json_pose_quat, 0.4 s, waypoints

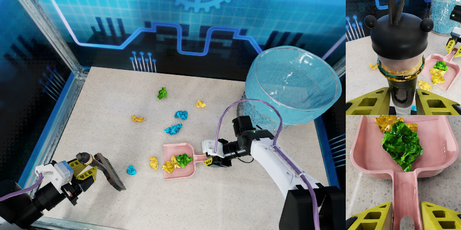R 369 -105 40, -14 68 -72, 99 16 -3, 24. L 252 244 224, 79 -54 -30, -56 -83 3, 23. Camera 174 -8 763, 45 7 -89, 13 -99 -1
{"right": {"position": [0.369, -0.105, 0.040], "rotation": [0.296, -0.604, -0.703, -0.232], "gripper": 0.024}, "left": {"position": [0.252, 0.244, 0.224], "rotation": [0.186, 0.773, -0.225, 0.564], "gripper": 0.023}}

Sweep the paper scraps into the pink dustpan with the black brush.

{"right": {"rotation": [0.296, -0.605, -0.702, -0.231], "gripper": 0.000}, "left": {"position": [0.250, 0.238, 0.228], "rotation": [0.196, 0.755, -0.246, 0.575], "gripper": 0.000}}
